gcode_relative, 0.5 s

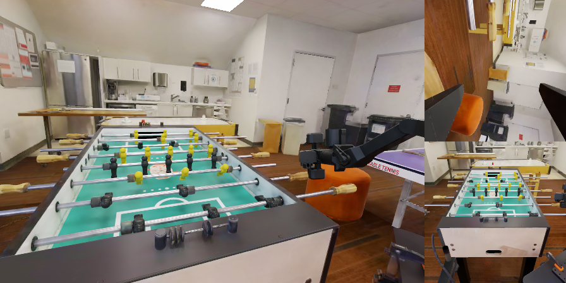R 508 -418 180, 68 -69 -26, 24 -14 96, 83. Camera 338 507 431, 58 -78 -25, -79 -61 6

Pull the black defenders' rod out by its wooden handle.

G91 G1 X11.6 Y-7.0 Z-44.9 A-2.4 B-2.9 C-1.8 S84.2
